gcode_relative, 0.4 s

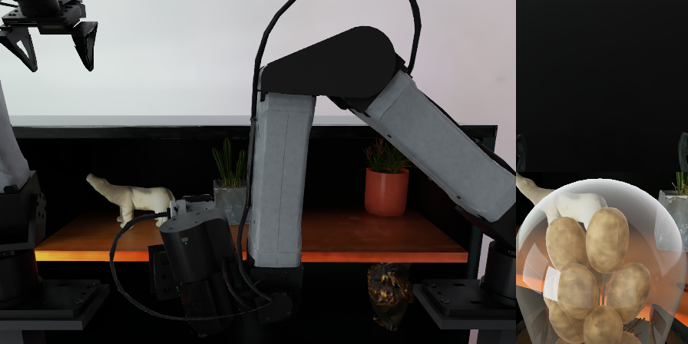R 123 119 248, 94 35 -6, 35 -94 -1, 66. L 272 355 537, 46 -1 -89, -1 -100 0, 98. Camera -415 5 494, 98 0 -22, 0 -100 0

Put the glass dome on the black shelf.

T1 G91 G1 X1.6 Y14.6 Z-50.1 A0.2 B0.5 C0.0 S24.8
